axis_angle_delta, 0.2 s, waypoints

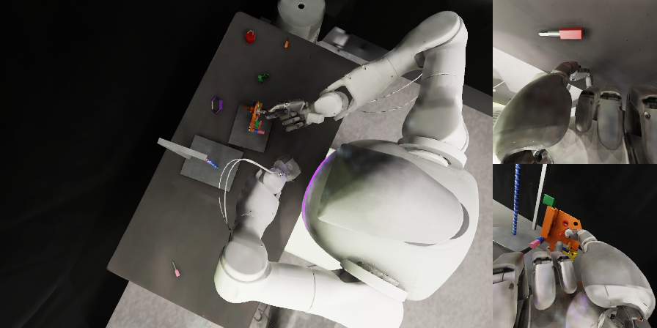R 390 -167 165, 78 58 22, 3 -40 92, 25, tips -52 -70 199, -49 -101 198, -29 -70 100, -9 -76 95, 8 -85 85. L 227 -13 44, -5 4 -100, -20 -98 -3, 27, tips -46 79 194, -44 115 194, -23 78 97, -4 79 90, 17 85 83. Camera 347 107 1089, 4 -9 -100, -90 -44 0

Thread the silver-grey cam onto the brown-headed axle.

right position: 0.0 0.0 0.0; gripper: 2.7; thumb: 0.0 0.0 0.0
left position: 0.1 -0.1 1.6; rotation: -0.42 -0.73 0.54 0.1; gripper: 0.0; middle: 0.0 0.0 0.0
